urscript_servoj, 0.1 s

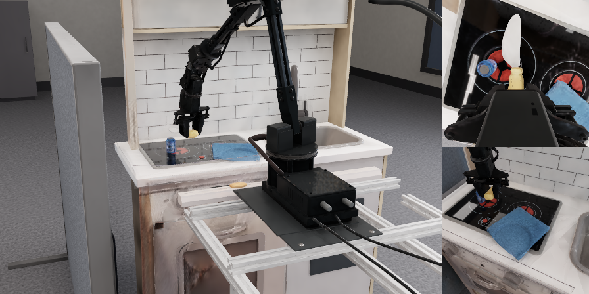R joints 17 15 23 5 41 -6, 323 102 121, 16 5 -99, 34 -94 0, 25. Camera -810 433 454, 90 -32 -30, -34 -94 0
servoj([0.3013, 0.2687, 0.4012, 0.0874, 0.7106, -0.1032])
rq_move(132)

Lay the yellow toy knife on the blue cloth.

servoj([0.2492, 0.2122, 0.4825, 0.1116, 0.6914, -0.2003])
rq_move(209)
